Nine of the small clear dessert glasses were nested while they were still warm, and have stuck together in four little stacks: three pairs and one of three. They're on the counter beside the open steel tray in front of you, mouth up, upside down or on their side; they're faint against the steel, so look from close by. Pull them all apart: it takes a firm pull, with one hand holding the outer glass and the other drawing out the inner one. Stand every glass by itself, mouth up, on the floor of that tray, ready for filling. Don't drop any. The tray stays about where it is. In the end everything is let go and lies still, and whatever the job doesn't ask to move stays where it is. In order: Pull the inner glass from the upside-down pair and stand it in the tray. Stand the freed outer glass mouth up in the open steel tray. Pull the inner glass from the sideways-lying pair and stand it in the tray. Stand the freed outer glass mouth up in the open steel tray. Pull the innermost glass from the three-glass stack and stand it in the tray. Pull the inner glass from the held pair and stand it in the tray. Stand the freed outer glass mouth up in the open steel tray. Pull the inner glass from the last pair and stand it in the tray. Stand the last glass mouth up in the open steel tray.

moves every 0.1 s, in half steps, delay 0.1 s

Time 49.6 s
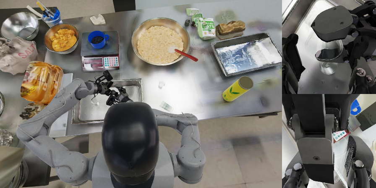C569 R452760365437508578552430549051e566741296 L455759361567569527553481417070e371698278

L510512503
L506508503500500500460
L502504502500500500460
L500502500500500500460
L502500496500500500460
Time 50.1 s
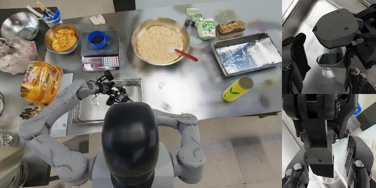C569 R452760365437508577552430549051e566741296 L456761362567569528553481418051e372698280

L502500498500500500460
L502500496498502500460
hold
hold
hold
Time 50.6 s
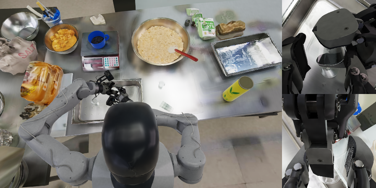C569 R451760365437508577552430549051e566741296 L455761362567569527553481418051e372698280

hold
hold
hold
R502500500500500500532
R502500500500500500532
R502500500500500500527
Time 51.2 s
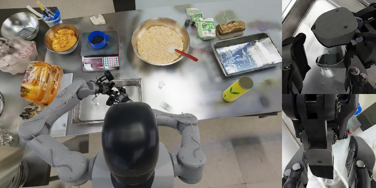C569 R452760365437508577552430549064e566741296 L456761362567569526553480417051e372698280

R500500500500500500508 L498498504
L498498504
L498500504
hold
R517498478 L482492502498496504490
R533496458 L466486500495492509490
R545500447 L461492505490488519490
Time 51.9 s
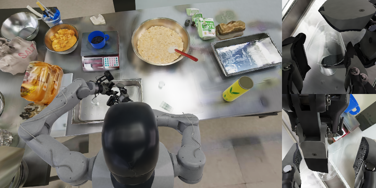C569 R454759363437508578552430549081e569741295 L454761361565572526555480419051e372698280

R549502448 L467502510485486524490
R555508461488502497500 L470508514483486524490
R562516471479506491500 L468510516483484524490
R567514480475506489500 L466510516483484526490
R566512486473506491500 L468510514483486526490
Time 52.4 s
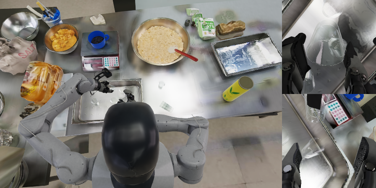C569 R468762351440521577550434557081e583738290 L443763364541589520571483431051e376694285

R569508493475508491500 L468510516485484526490
R569510493477506489500 L468512516485484526490
R567510492475506489500e545482477 L468512514483486526490e538498537
R569510495475508489500e541482475 L468512514483484526490
R567510492475508491500 L472516515483484526490
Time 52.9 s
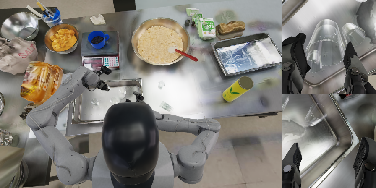C569 R484766349447543573547444568081e594733287 L435766366519598510582490443051e383692293

R570514491475506491500 L474518513483484526490
R569510493475506491500 L476530511487488521490
R571510493475508489500 L478540511492492513490
R569508495477508489500 L483554506495496507490e524506515
R569510495477508489500 L490566501e517510510
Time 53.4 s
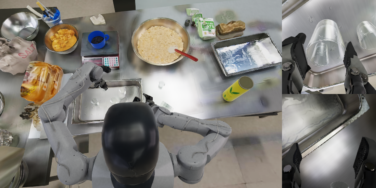C569 R502771345456566561547459578081e604726282 L429775369501600500588499453051e393694301

R569510495475508489500 L492566499
R569510493475506489500 L496566498
R569508495477506489500 L497556496
R571510497477508489500 L496540498
R569510497475508489500 L498520500500500500515
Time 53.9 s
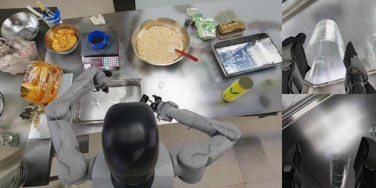C569 R519774341466583544548475584081e610720278 L429788370500600500588499453051e397698302

R571510495475508489500 L498510498500500500515
R569510497477508489500e511490489 L498504500500500500513
R569512495475508489500e507492491
R567514492473508489500
R567512494477508489500 Le504490502
